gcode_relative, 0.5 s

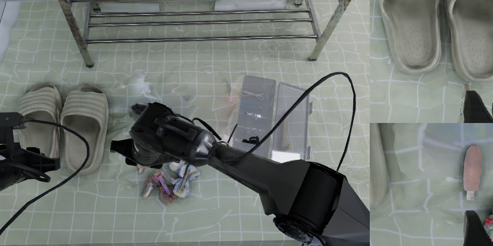R 262 137 74, 7 16 -98, -11 -98 -17, 23. L 237 336 168, 50 0 -86, 2 -100 1, 20. Camera 9 49 761, 45 0 -89, -1 -100 0

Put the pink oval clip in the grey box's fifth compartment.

T1 G91 G1 X-7.1 Y9.3 Z-13.7 A-0.6 B0.5 C0.0 S23.1
T2 G91 G1 X0.0 Y0.0 Z0.0 A0.0 B0.0 C0.0 S19.4
